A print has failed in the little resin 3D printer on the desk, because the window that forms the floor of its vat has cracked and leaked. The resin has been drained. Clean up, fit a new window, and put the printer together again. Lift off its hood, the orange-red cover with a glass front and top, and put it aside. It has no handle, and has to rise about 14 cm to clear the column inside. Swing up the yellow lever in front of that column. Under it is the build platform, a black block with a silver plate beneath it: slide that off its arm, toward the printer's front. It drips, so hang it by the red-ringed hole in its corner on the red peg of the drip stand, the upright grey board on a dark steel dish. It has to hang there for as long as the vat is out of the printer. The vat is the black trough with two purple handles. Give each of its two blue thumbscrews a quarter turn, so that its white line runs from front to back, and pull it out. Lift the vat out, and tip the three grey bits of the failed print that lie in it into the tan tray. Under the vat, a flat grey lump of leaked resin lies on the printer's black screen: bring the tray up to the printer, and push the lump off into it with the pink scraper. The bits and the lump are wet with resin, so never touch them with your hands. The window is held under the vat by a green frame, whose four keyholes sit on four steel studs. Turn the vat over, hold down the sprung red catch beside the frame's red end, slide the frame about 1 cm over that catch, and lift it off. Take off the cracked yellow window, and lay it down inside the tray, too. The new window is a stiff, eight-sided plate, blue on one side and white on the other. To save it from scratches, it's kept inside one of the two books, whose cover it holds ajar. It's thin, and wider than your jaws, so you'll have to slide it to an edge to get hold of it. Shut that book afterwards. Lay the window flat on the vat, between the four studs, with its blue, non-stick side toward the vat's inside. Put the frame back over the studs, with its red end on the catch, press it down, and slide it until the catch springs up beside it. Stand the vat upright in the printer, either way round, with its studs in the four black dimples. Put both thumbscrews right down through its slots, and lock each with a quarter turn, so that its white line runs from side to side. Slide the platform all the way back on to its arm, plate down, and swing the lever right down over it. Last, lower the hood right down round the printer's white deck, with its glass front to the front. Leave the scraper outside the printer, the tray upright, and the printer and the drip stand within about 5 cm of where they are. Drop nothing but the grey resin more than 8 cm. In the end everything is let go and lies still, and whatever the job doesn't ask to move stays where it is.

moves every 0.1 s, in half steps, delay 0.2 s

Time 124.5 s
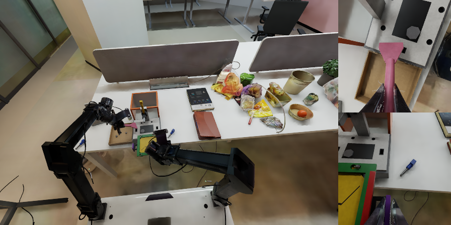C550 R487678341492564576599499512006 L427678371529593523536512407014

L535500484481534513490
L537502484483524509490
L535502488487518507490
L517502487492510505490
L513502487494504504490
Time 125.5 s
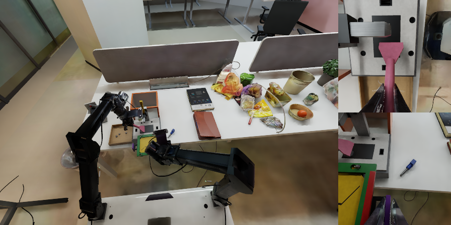C550 R487678341492564576599499512006 L440678371525597505510502401014

L514500495
L508500495
L503500492
L499500492
L498500494
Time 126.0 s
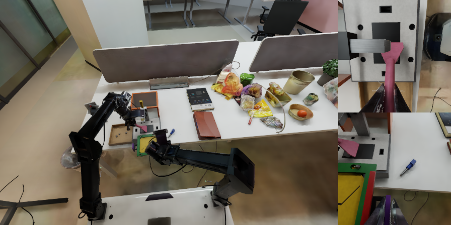C550 R487678341492564576599499512006 L443678371525597505511502401014

L499500492
L499500492
L499500492
L498498494
hold
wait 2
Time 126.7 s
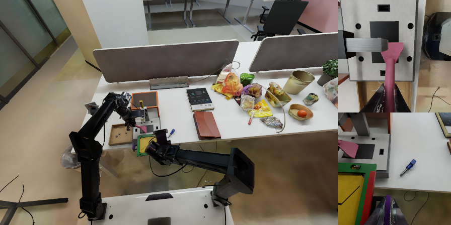C550 R487678341492564576599499512006 L443679370524597503511501401014

hold
L500508502
L498518502502502498490
L498520504
L500510506
L488502503
